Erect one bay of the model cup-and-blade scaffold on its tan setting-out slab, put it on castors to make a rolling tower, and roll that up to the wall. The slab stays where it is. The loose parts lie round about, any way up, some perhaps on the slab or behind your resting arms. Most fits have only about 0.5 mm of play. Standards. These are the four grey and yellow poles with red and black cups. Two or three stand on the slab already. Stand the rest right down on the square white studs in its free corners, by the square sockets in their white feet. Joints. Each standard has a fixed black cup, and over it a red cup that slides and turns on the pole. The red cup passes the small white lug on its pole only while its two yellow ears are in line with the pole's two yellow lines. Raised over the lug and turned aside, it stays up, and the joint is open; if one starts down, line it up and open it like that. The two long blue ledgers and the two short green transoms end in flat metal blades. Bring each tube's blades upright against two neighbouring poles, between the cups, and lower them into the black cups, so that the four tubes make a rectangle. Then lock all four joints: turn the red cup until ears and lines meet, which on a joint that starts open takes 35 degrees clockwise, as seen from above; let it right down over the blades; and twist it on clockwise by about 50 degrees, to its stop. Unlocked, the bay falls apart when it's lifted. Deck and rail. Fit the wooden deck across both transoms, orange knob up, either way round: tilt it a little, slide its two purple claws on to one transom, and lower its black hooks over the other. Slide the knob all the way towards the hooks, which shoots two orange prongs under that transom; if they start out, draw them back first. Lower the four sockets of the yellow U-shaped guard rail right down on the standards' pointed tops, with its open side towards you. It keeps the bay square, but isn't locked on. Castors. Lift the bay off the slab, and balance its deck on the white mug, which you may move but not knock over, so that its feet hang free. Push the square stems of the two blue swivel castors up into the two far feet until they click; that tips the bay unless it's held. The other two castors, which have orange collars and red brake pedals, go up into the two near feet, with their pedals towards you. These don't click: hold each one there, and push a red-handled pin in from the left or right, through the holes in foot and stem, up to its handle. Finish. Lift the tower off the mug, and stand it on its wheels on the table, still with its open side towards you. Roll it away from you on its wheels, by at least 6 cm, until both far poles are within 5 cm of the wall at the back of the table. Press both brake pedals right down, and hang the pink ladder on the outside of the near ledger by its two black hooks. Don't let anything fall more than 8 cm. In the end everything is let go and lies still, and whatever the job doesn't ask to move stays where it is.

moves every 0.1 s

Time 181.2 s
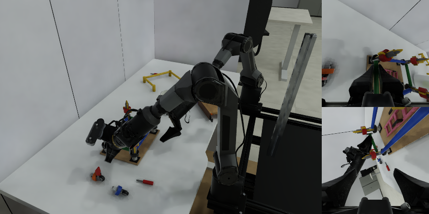C533 R495634414429536439540592507099 L456646412458569559531450580012

L503501510
L503502511
L502501507
L502502503
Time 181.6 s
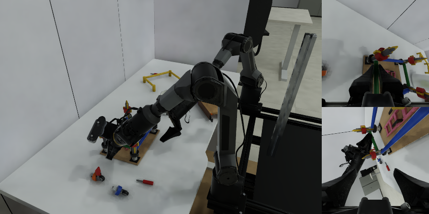C533 R495634414429536439540592507099 L456645415460568561533449579012

L501503500
L501506500
L501509500500498499490
L501509499
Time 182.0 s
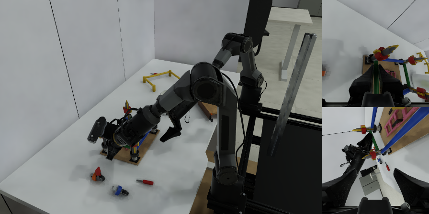C533 R495634414429536439540592507099 L457646415460568561533448579012

L501510499
L501511499
L500510499
L500508498
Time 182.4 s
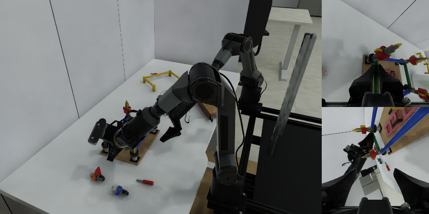C533 R495634414429536439540592507099 L457647415460568562532447579012

L500507498
L500507498
L500506498
L500506498
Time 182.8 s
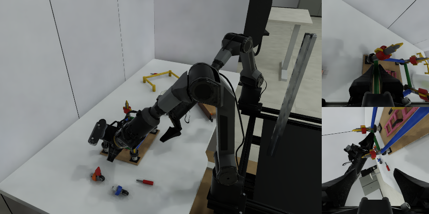C533 R495634414429536439540592507099 L457648415460567562532447579012

L500505498
L501504498
L501503499
L501502499
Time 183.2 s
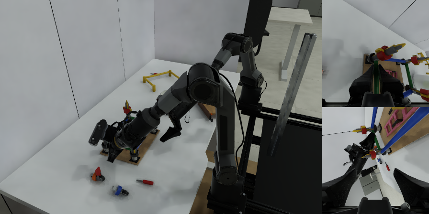C533 R495634414429536439540592507099 L457649415459568561532448579012

hold
hold
L504501503
L507501506500498499490
L510501508
